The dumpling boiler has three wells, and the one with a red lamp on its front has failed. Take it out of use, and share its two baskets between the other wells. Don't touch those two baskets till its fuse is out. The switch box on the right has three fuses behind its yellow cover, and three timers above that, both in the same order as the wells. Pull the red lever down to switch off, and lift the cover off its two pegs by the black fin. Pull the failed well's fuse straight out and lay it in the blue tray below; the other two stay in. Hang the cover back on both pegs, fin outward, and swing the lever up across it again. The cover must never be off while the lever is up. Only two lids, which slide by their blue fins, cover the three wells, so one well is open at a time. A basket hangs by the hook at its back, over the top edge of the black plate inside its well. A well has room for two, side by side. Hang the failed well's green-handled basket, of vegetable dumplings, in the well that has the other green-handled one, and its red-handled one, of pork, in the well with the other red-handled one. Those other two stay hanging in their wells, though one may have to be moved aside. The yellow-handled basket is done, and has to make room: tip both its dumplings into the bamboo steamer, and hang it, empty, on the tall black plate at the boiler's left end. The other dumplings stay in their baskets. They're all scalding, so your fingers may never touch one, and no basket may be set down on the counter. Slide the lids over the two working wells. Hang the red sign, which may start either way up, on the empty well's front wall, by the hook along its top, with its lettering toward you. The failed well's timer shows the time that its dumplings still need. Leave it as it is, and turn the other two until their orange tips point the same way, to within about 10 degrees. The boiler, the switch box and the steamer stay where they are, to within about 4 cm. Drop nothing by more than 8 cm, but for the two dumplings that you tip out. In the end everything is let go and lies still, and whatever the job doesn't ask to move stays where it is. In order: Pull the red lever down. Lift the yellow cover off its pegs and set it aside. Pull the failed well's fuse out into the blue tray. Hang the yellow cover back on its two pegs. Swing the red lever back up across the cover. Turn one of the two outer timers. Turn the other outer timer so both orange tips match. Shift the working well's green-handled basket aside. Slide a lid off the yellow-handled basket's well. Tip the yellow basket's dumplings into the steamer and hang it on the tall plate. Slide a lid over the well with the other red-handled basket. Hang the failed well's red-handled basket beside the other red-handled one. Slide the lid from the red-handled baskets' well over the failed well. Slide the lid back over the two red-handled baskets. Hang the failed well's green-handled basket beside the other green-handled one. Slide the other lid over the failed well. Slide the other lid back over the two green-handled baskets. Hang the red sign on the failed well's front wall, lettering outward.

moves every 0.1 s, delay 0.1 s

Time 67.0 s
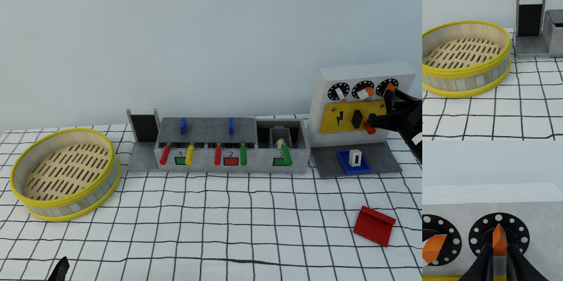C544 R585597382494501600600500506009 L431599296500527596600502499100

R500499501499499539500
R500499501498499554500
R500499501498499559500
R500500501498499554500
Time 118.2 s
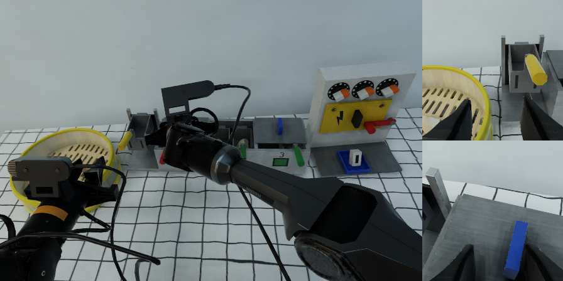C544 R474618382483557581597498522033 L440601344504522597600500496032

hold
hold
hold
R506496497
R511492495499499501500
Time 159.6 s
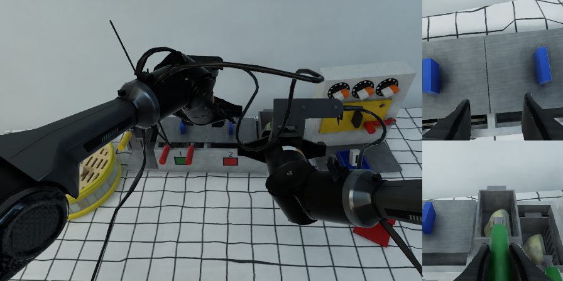C544 R524603361504541591600500496013 L492604374508581557599500486033

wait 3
R499501498
R497502497
R498509498
R498514499
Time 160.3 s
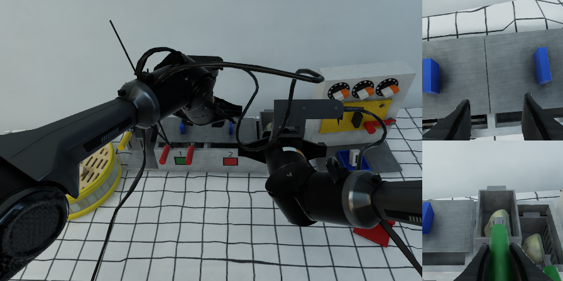C544 R525603360505541591600500495013 L492604374508581557599500486033

R499520500
R499522501
R499519500502500500490
R499516500503500500490
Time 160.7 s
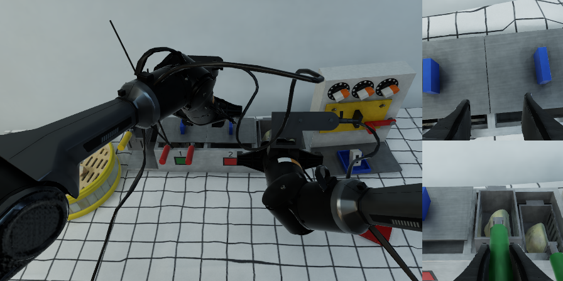C544 R524610360505541591600500495013 L492604374508581557599500486033

R499512500504500500490
R499511500504500500490
R500510499504500500490
R500509499504500500490
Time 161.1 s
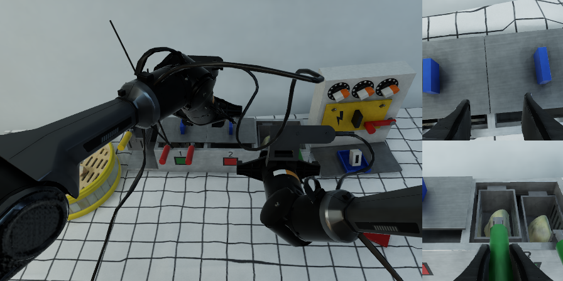C544 R524615360505538592600500495013 L492604374508581557599500486033

R500508499503500500490
R500508500
R501505500
R500503500
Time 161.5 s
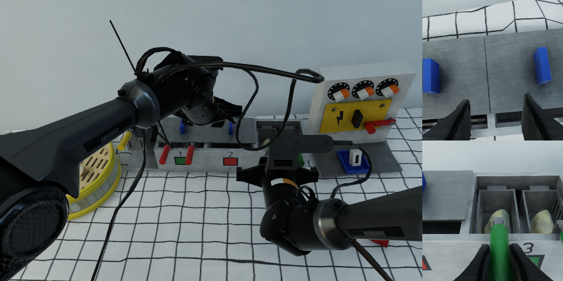C544 R524617359504535594600500495013 L492604374508581557599500486033

R499502500
R500502500
R500502500
R500502500
R499502500
R499502500
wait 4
R500501500500500500520 L507501502508498501500
R500501500500500500520 L514503505516497502500
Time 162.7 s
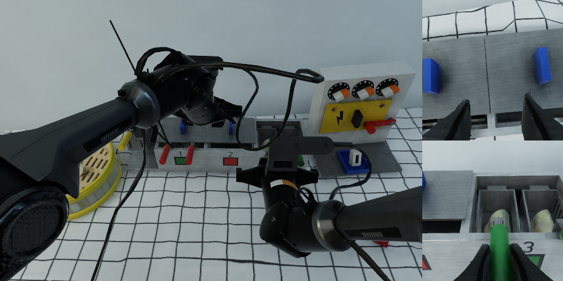C544 R524617359504534594600500495015 L492604374508581558599501486033

R499492483500500500515 L521504506521498499500
R498481466 L526502506522501497500
R512478458 L526501506519504493500
R527478460502503500500 L526501506517507491500
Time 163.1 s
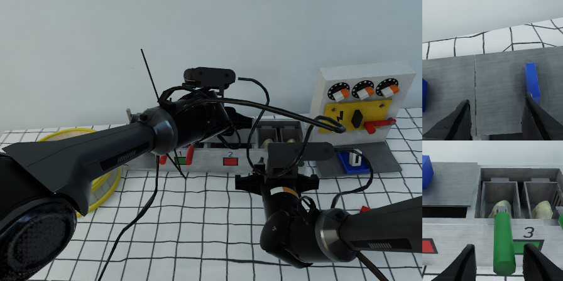C544 R523616353503536593600499497031 L497606376506567574599505487033

R545485469502504500500 L518502503511505493500
R554490475502505501500 L511502500505503496500
R552493481502506502500 L506502499
R548493485502506502500 L503503499
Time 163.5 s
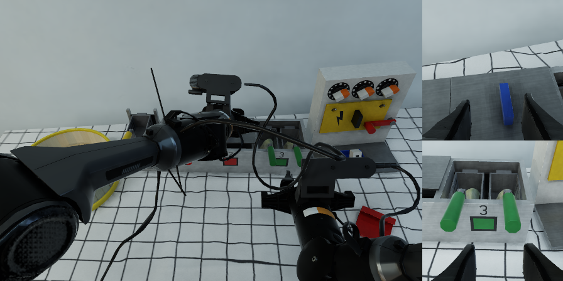C544 R536613342505536593600497495032 L501606378514556582598500482033

R536492490502505502500 L503503499
R527493492503503502500 L503503498
R516493496503502502500 L502503499
R510493498502502502500 L501502499
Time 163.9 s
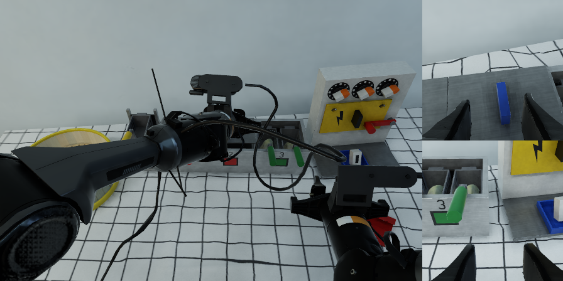C544 R546613339508536593600498492032 L502606377515556581598500482033

R506493500502502501500
R506494500
R506495500
R506495500
R505496500
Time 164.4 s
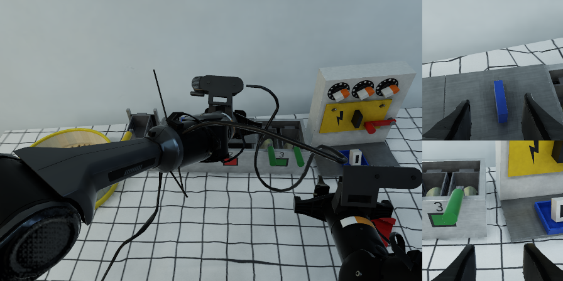C544 R547612339508535593600499492032 L502607377515556581598500482033

R504497500
R503499499
R502500499
hold
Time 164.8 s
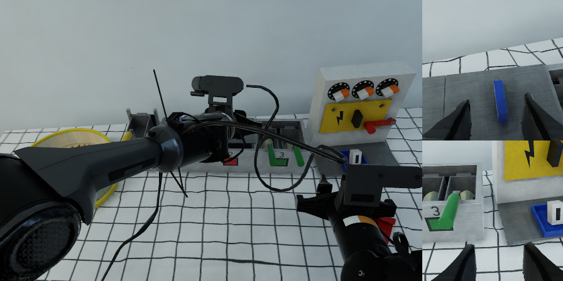C544 R548611339509534594600499491032 L502607377515556581598500482033

hold
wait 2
L502511507
L505523514499501500500
L513526517
